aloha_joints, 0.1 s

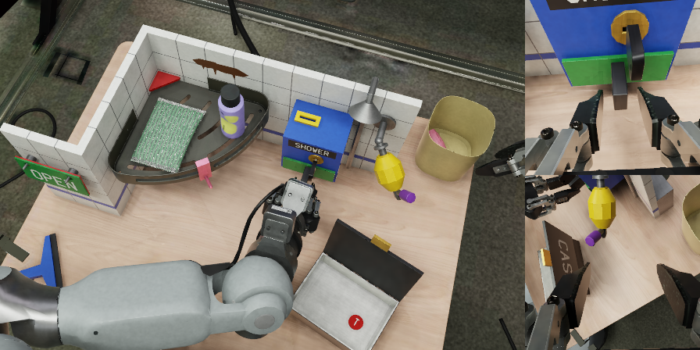R joints 62 61 -128 77 105 -21 -53, 537 -123 264, -3 56 -83, 81 -47 -35, 59. L joints 40 -45 36 -116 -66 8 -63, 490 141 97, 82 1 -58, 0 -100 -1, 29. Camera 83 78 994, 41 14 -90, 32 -95 0
[0.703, -0.778, 0.631, -2.026, -1.151, 0.140, -1.098, 0.29, 1.080, 1.057, -2.227, 1.349, 1.840, -0.375, -0.931, 0.59]

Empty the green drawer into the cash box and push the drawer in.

[0.694, -0.788, 0.627, -2.003, -1.156, 0.138, -1.084, 0.28, 1.080, 1.057, -2.227, 1.349, 1.840, -0.375, -0.931, 0.60]
